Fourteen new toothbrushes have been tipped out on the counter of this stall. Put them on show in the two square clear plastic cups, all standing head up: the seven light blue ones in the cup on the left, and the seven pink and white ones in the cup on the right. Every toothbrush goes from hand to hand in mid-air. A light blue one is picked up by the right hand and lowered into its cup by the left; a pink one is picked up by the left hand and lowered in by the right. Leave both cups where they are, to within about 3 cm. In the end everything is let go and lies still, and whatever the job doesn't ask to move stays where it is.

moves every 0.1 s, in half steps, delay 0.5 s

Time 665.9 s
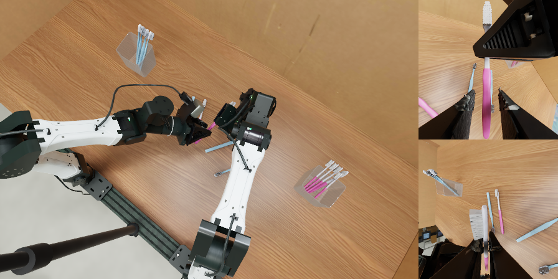C575 R509694319460575553572562467004 L502697307589546503530447421036

R575458484506512481496 L466508502498488514500
R580458478505514477496 L467512510498484516500
R583452471509514473496 L472512516500482516500
R588448465508514469496 L475504521500480514500
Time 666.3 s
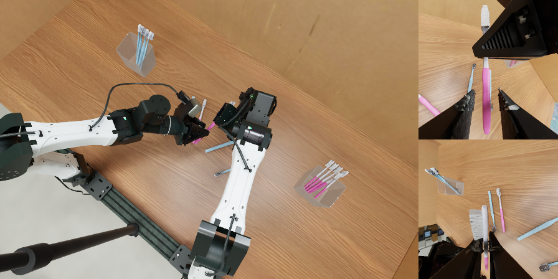C575 R510691318459575552572562468004 L499693307589545503530447420036

R565450470509510473496 L484496520501482508500
R566446467511510472496 L491498523501480508500
R572446463510512470496 L491508527500478512500
R585446455510516468496 L492518529500474518500
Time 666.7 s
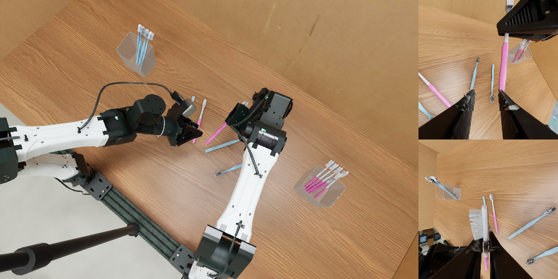C575 R521687316467577555574558464004 L494696306584554505538449423036

R566454461509512473496 L495516523500478514500
R563460458509512473496 L499528522498478516500
R569468453507512473496 L499538524497476521500
R579474441504516471496 L501544526497474525500
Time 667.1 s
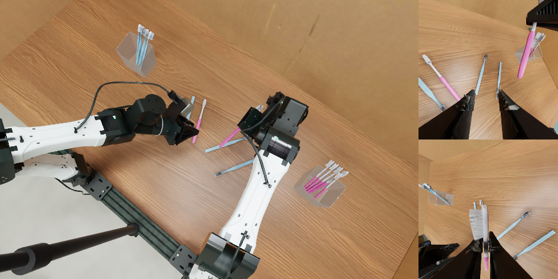C575 R531684312477578558577551462004 L491697309579560511547452426036

R560482452503514477496 L501532520498478518500
R556484450501512478496 L501530522500476516500
R562482448501514476496 L501534522499474520500
R575480440502516471496 L501542524499472524500
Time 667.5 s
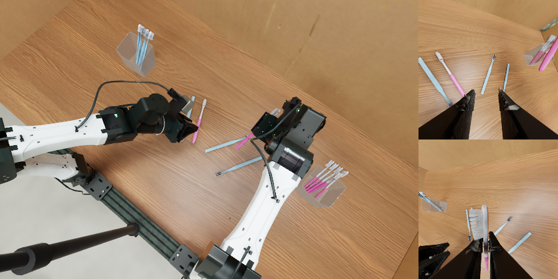C575 R541679308488577562580545460004 L491698311574565517555456429036

R558482448501514478496 L499534520500478518500
R556482448501512478496 L499532520500476516500
R562482446501514476496 L499536520501474520500
R573482438503516473496 L501544522499472524500
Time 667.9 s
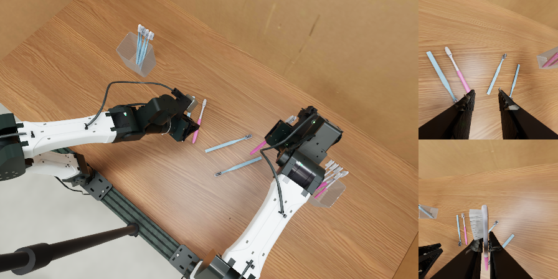C575 R551677303499576565582538457004 L491703314565573522565461435036

R554484447499514478496 L498536518500478518500
R552484447499512478496 L496534519500476518500
R558482446501514476496 L496536517501476520500
R571480439503516473496 L498544516501472524500
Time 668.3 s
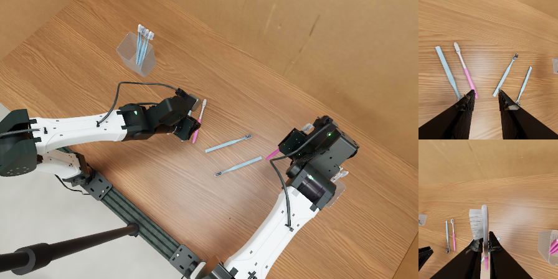C575 R563674297512573567583530452004 L492708316554580528576469443036

R552484447499514480496 L496536515502478518500
R550484447500514482496 L496534515502478516500
R556480447501514478496 L494534513502476518500
R565478439503514475496 L496542513503474522500
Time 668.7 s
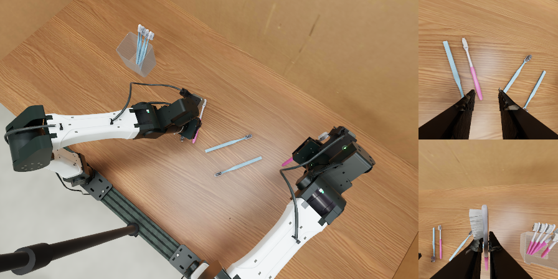C575 R573672291523570568583522448004 L492712318542585531583477450036

R570492433503516475496 L495544511503474522500
R566506433501518474496 L493540511503476520500
R562518436501518476496 L493536511505476520500
R541542444498514484496 L493536509504480516500
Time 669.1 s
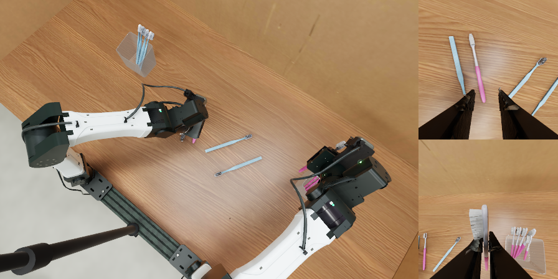C575 R582670286533566567581516444004 L492716320533589533588484456036

R526562452497510490496 L495540507505484511500
R513578458495508495496 L493540505504486512500
R506554467498506496496 L492532503505488509500
R498558472498506500496 L492528503505490507500
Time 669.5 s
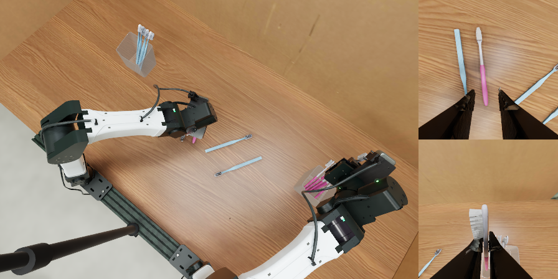C575 R596670278546558567579507439004 L492721321519592534593493465036

R497568478 L490526503505492505500
R493588477 L490530503505494505500
R493594477497504504496 L490532503505494505500
R495590478495504507496 L486534502503494508500
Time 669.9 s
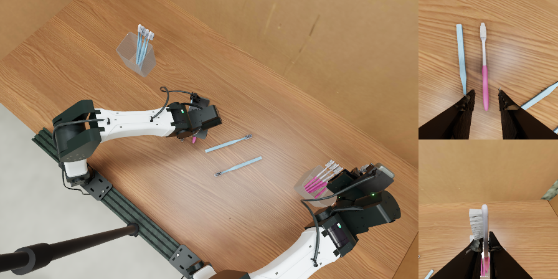C575 R601681273552555565577503436004 L492726321513593534595498470036

R493600475491504511496 L482534500503494510500
R490604473490506515496 L482532500503494510500
R490616471486506518496 L482528500503494508500
R490624469484508520497 L484528500503494508500
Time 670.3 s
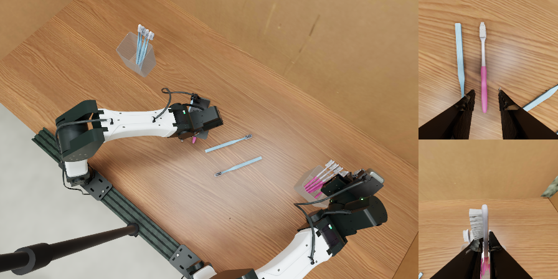C575 R602687272555551566577501436004 L493726321513593535596497471036

R490630467483510522497 L484528500503496508500
R487636465481510525497 L482528500503496508500
R487642461479512527497 L482528498503496510500
R487640461479512527497 L480528499503496510500
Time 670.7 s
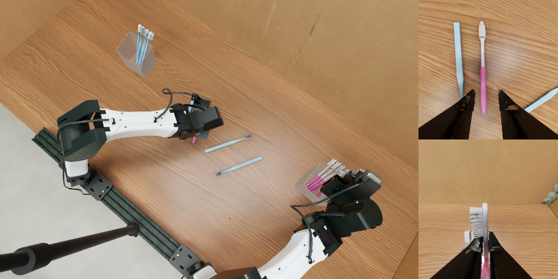C575 R602687273556544570578499438004 L493727321513593535596497471036

R487640459479512529497 L480528499503496510500
R487640459478512529497 L480528499503496510500
R487640459478512529497 L480528499503496510500
R489638459478514529497 L480528499503496510500
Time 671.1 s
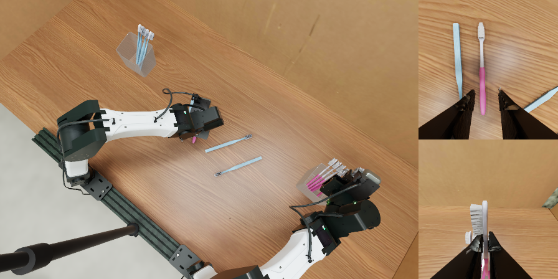C575 R603687274556540572579498439004 L494727322514593535596497471036

R489638459478514529497 L480526499501496508500
R487640459478514529497 L486518498501496506500
R489638459478514529497 L494508499
R487640459478514529497 L496504501
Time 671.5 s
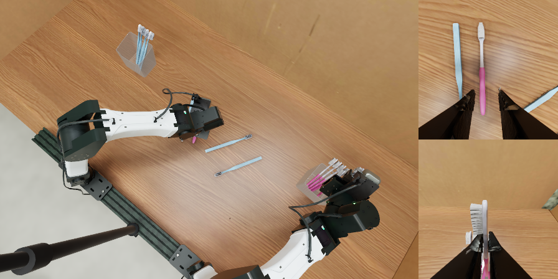C575 R603687274556540573580498439004 L494727322513592536596497472036

R489638459478514529497 L496504501
R487640459478514529497 L496504501
R489638459478514529497 L496504501
R489638459478514529497 L496504501
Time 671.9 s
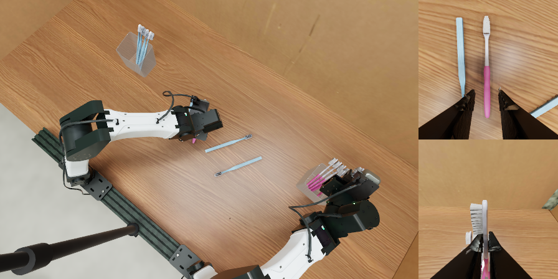C575 R603687274556540573580498439004 L492730321510593536596500473036

R500500500500500500497 L500500500
hold
R500510498
R503510494
R503510492
R505498489499506504497
R508486485499508504497 L502496500
R508484481497510508497 L504496499
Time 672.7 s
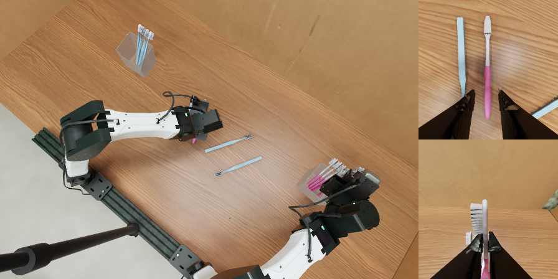C575 R603687274556539573580498440004 L491731321509593537596501473036

R507480477497510510497 L504496501
R508482469498512512497 L504496501
R511482460498514512497 L504496501
R514504464496516517497 L504496501
R517520472496516517497 L504496501
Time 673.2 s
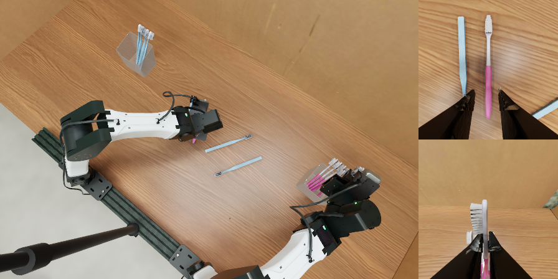C575 R602687274554543572580500440004 L491731321509593537596501474036

R518534482496514515497 L504496501
R518554482496514515497 L504496501
R512560484497512510497 L504496501
R508556485499512506497 L504496501
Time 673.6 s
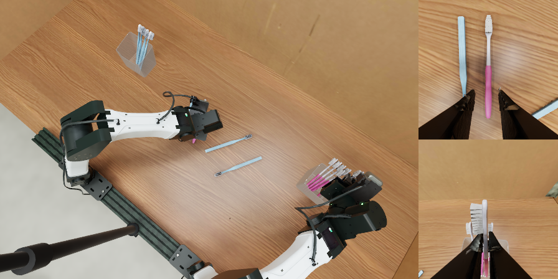C575 R602689271551551569578505438004 L491731321509593537596501474036

R500562486499510504497 L504496501
R494574485497508508497
R492566485495508511497
R494558485495508509497
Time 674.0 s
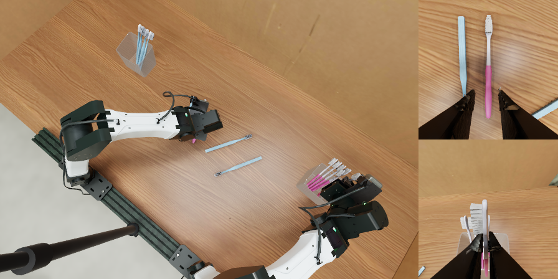C575 R603695270549556566576509436004 L491731321509593537596501474036

R496548486497508506497
R496550486497508506497
R494550485497508506497
R494546485497508506497
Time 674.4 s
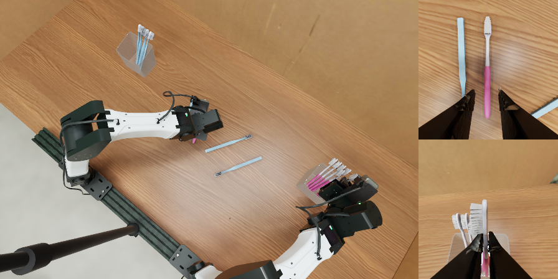C575 R604702270550556566576509436004 L491730321509593537596501474036

R494544485497508506497
R496540484497508506497
R494536483497508508497
R494530485497508506497
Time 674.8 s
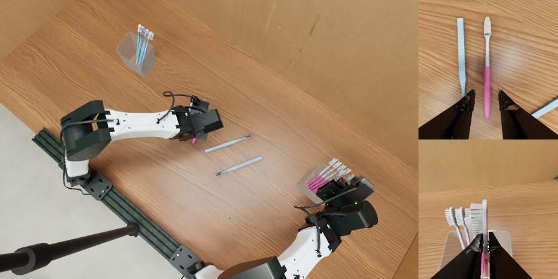C575 R604705270550556566576509436004 L492730322509593537596501474036

R496522482497508504497
R497516480497508504497
R497518480497508504497
R498518482499508504497
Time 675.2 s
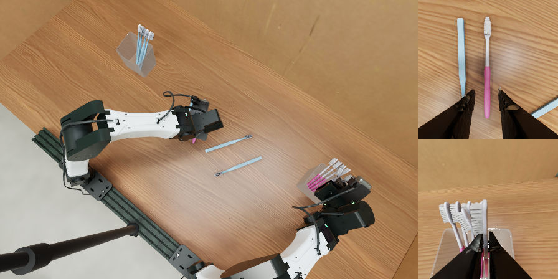C575 R604708270550556566576509436004 L492730322509593537596501474036

R496518484499508504497
R494518485499508504497
R494518485497506504497
R494518485497506504497
R496518484497508504497
R496518484497508504497
R496518482499508504497
R496518482499508504497
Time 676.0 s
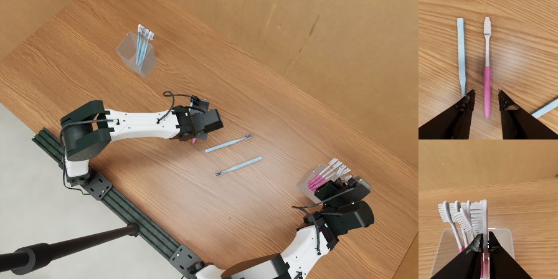C575 R604708270550556567576509436004 L492730322509593537596501474036

R494518485497508504497
R494518485497506504497
R496518482497508504497
R496518482497508504497
R496518484497508504497
R496518484497508504497
R496518482497508504497
R496518482499508504497
R496518482499508504497
R494518485497508506497
R494518485497506506497
R496516484497506504497
R496514484499508504497
R496514486499506504497
R496516484499506504497
R496516486499506504497 L500506498
R496516486499506504497 L498512498
R496514486499506504497 L498524496
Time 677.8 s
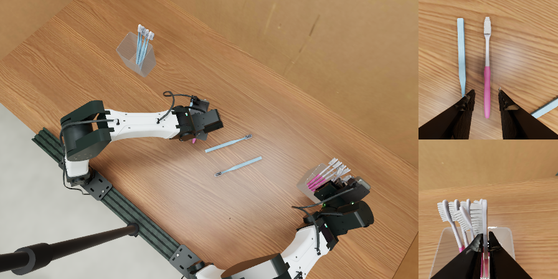C575 R604708270550556566576509435004 L492730322509593537596501474036

R496514486499506504497 L496532497
R496514486499506504497 L489536493
R496514486499506504497 L483534492
R496514486499506504497 L483534492
R496514486499506504497 L485532492
R498510488498506502497 L483534492499498504500
R501504492 L481532492
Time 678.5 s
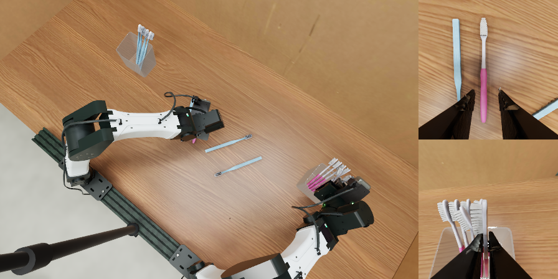C575 R604708270550556566576509435004 L493732322511592537596499474036

R501502492 L483528492
R501502492 L483526492
R501502492 L483522492
R501502492 L483520492
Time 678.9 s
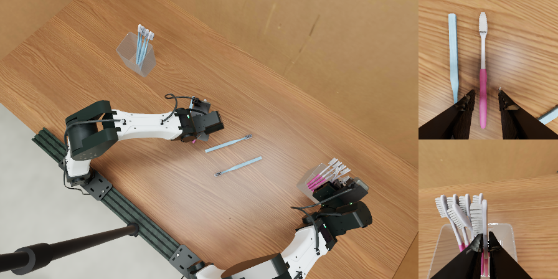C575 R603710270549557566575510435004 L493735322511592537596499474036

R501502492 L483518492
R499502492 L485518492
R499500494 L485518492
R499500496 L485518492
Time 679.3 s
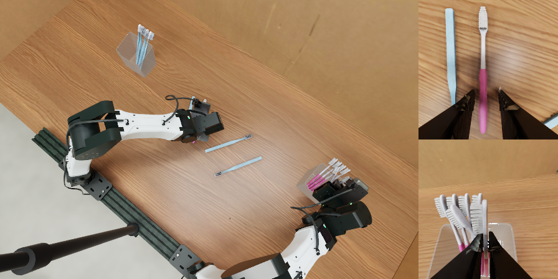C575 R603710270549557566575510435004 L493737322511592537596499474036

R499500496 L485516492
R499500494 L485516492
R499500496 L487512494
R499498496 L489510495
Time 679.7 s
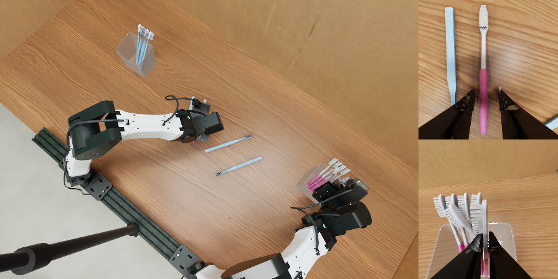C575 R603710269550557566575510435004 L493737322511592537596499474036

R499500496 L489510495
R499500496 L492506497
R499498496 L492506497
R499498496 L492508497
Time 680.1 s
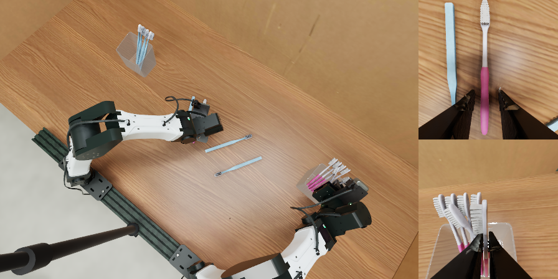C575 R603710269550557565575510434004 L492738321510592537597500474036

R499498496 L492508497
R499500496 L492506497
R499498496 L492508497
R499500496 L492506497
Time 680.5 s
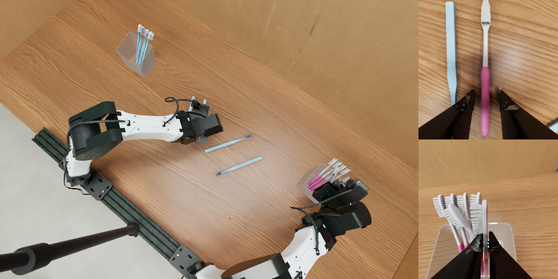C575 R603710269550557565575510434004 L492738321510592538597500474036

R499498496 L492506497
R499498496 L492508497
R499500496 L492506497
R499498496 L492506497
R499498496 L492506497
R499498496 L492506497
R499500496 L492508497
R499500496500502500521 L492506497498500502464
R499500496500502500521 L492504497498500502464
R500498498500502500514 L491504495498500502488
R500492502 L491504495498500502490
R493478493 L491502495498500502490
R484462482 L491502495498500502490
R460422469500494502500 L506468501499500496490
R443380465502490502500 L521436505499500492490
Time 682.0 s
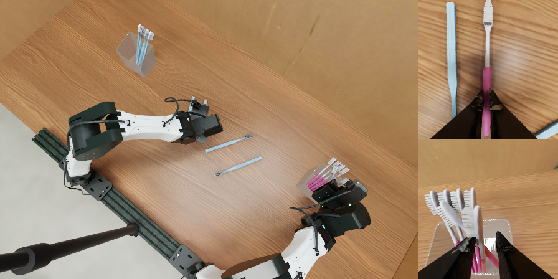C575 R603711268551558564573510433023 L492738322510592538597500474011

R434374492506484499530 L523412507500504488490
R434390523510480499530 L532392510501506480490
R435416543509478505514 L534378514503510473490
R451430545508480503500 L534388514503510473490
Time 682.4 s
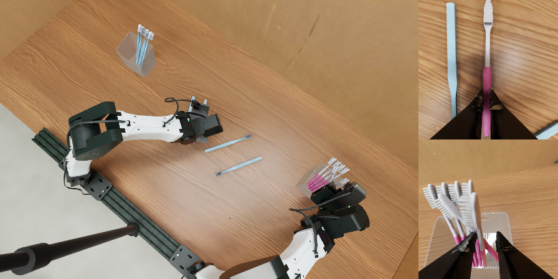C575 R601711265549561562572512432023 L492738322510592538597500474011

R449428555508482501500 L526410513505514473490
R441428560506484503500 L516428512505518473490
R430428565507484505500 L505440509505520473490
R451432555506488501500 L497452506503518479490
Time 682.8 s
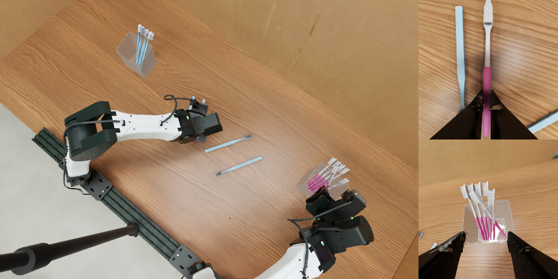C575 R588699260540567562573518434053 L491731321510593537596501473011

R452436550506490503500 L501450504503520479490
R446440553505488505500 L506444501503524475490
R433440561505486509500 L508436501505526473490
R454440550508490503500 L508442501505522477490
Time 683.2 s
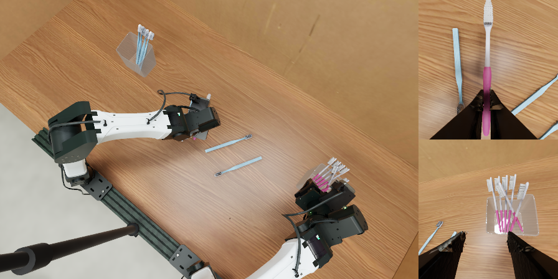C575 R579696266531570564576522439053 L494724321521590538594491468011

R454446550507490505500 L508444499505522479490
R444456553505488511500 L508446497505524477490
R432460565504484518500 L508440497507526473490
R450466553506488513500 L508444497505520477490
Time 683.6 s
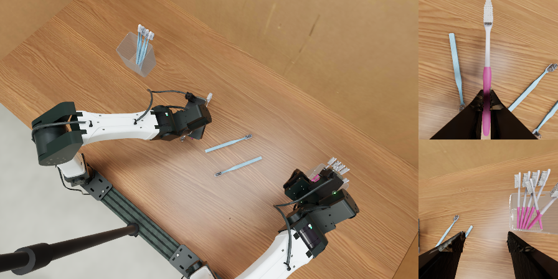C575 R569692272521574564578527443053 L493721321533587536590483460011

R451470555504488516500 L507444495505522477490
R439472558503486520500 L509444493505524475490
R426470568503484522500 L509438493506528471490
R447472555506488515500 L509444495505522477490
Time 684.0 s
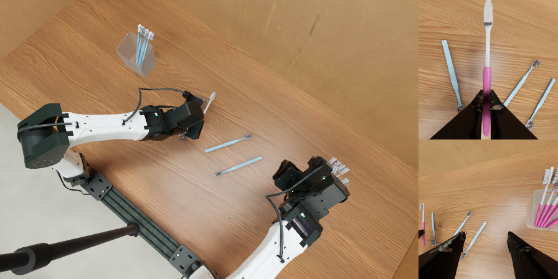C575 R559689278512576564579532447053 L494717320545583534584475451011

R446468553506488515500 L509446491505522477490
R438466554502488518500 L511444489507524475490
R424460564503484520500 L508440487508526471490
R442466554506488515500 L507444491507522477490
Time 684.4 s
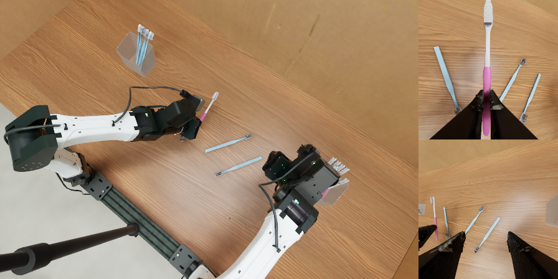C575 R550688284501578562578538451053 L494713319556577531576468444011

R442468552506488517500 L507446489507524477490
R434468553505488520500 L510444487507526475490
R420464565503484522500 L510440483508528471490
R438470550504488518500 L508446485507522477490
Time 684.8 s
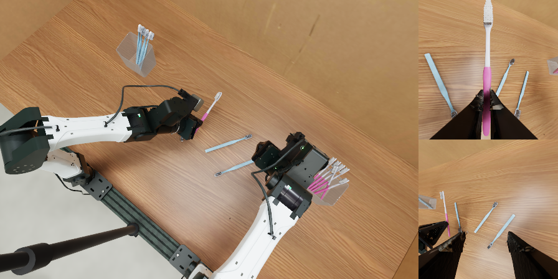C575 R539685292490579560577545454053 L496709317567569526566461436011

R441482556506488517500 L506446485507524477490
R437492560505488520500 L508444485509524475490
R425498572503484522500 L510438481508528471490
R443494556504486518500 L506446483507522477490
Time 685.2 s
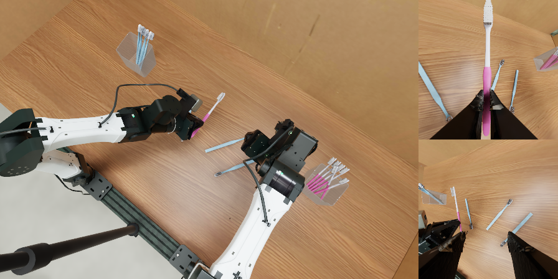C575 R530683298480579558575550457053 L497705316576562521555456430011

R454510550504490514500 L507446477507524477490
R458524550504492512500 L510444468509528473490
R452538550502492512500 L512440466509530473490
R450548547500492512500 L513430472505520479490
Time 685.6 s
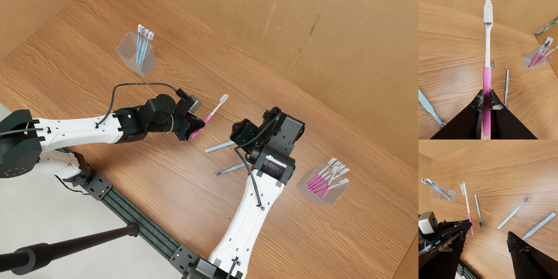C575 R521684305471578556573556460053 L498702313583554514544452424011

R455550540497494510500 L516420480504510483490
R463540527497496508500 L515420488504504483490
R468530518497496506500 L517422494506504483490
R472522516499496506500 L514428498506502483490
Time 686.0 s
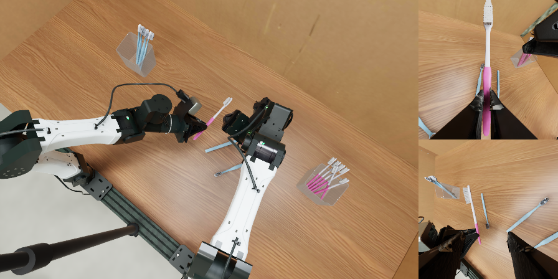C575 R517688312466576555572559463053 L500699310589546506532449420011

R477518513 L512434500506502485490
R479518509497496504500 L512436500506502485490
R483512506499496504500 L512450500504502487490
R483508508501494504500 L512460498503502490490
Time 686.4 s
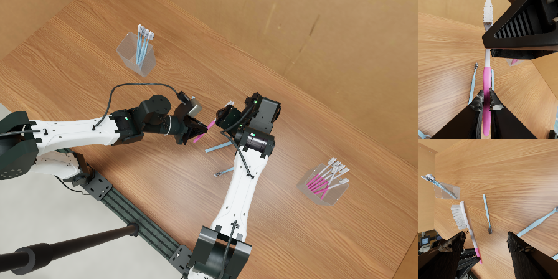C575 R513693316464575555570561463053 L500697308589545503529448420011

R483506508501494504500 L510468499503502492490
R483504508501494504500 L510476499503504494490
R485502508501494504500 L510480499503504496490
R485502510501492504500 L510486499
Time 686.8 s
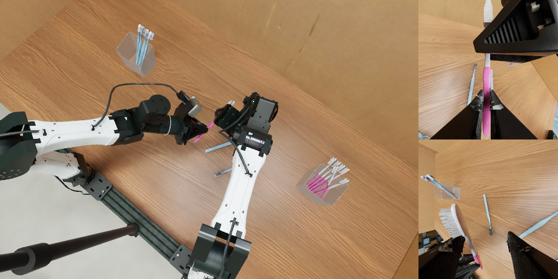C575 R512694317464575555570561463053 L500696308589545503529448420011

R485500510502492504500 L510490501502502498490
R485498512502492504500 L508494499
R485492512504492501500 L508490499
R485492512504492501500 L508486499
R485492512504492501500 L506486497
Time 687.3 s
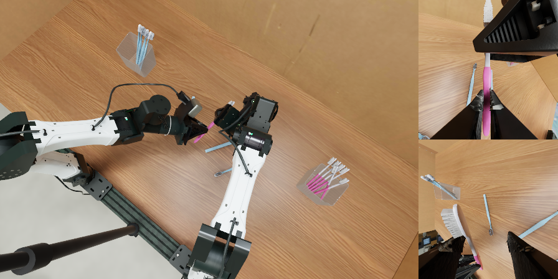C575 R512695317463575555570561463053 L500697307589546503530447420011

R485492512504492501500 L506486497
R485492512504492501500 L506486497
R487492512504492501500 L506486497
R489492509504494501500 L506486497
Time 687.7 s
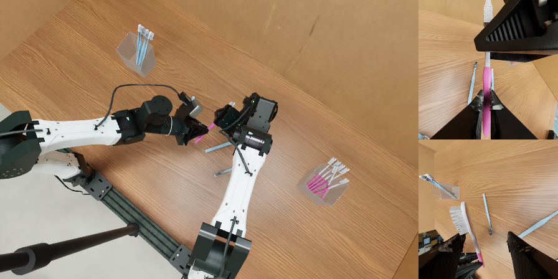C575 R512695317463575554570561462053 L501698308589546503530447420011

R493494505 L506486497
R497494504 L506484497
R497496504 L504486498
R497496504 L504486499
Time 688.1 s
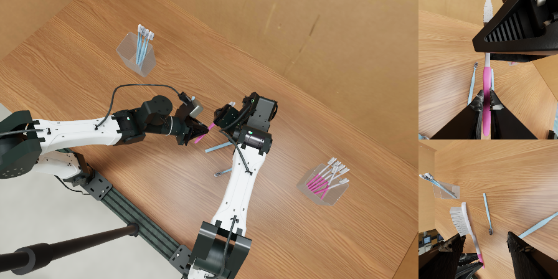C575 R511695318462575554570562464053 L501698308589546503530447420011

R496496502 L504488499
R496496502 L504488499
R496496502 L504488499
R497496504 L504488499
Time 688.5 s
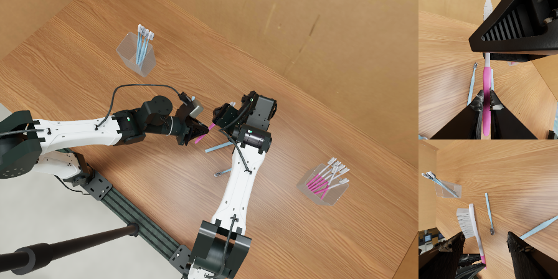C575 R510695318461574554570562465053 L501698307589546503530447420011

R497496504 L504488501
R498496502 L502488502
R498498502 L502488502
L502488502
R498498502 L502488502
L502488502
L502488502
L502488502
L502488502
L502490502
L502490502
R500498502500500500460 L502490502
R500500502500500500460 L502490502
R500500502500500500468 L502490500
R500502500500500500486 L502490502
R502506500 L502490502
R502506500 L502490502
R502506500 L502490502
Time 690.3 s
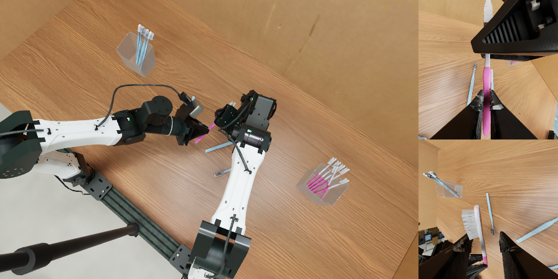C575 R510694319461574554570562466023 L501698307589546503529447420011

R502508500 L502490502
R502508500 L502490500500502498520
R502508500 L502490500500502498520
R502508500 L498488498500502498515
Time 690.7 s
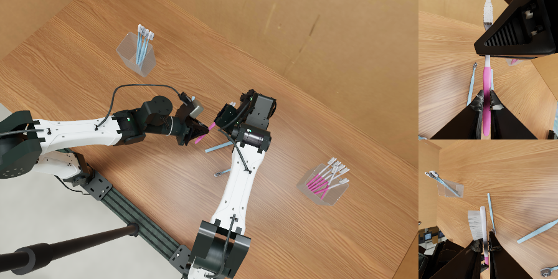C575 R510694319460574555571563468004 L501698307589546503529447420011

R502506498 L492490499
R513498494 L477486497
R523490493498502498496 L464484499
R547474488499506490496 L448484505503498506500
R569456485504508483496 L436494506504496512500
R577452486505510479496 L440506504505496511500
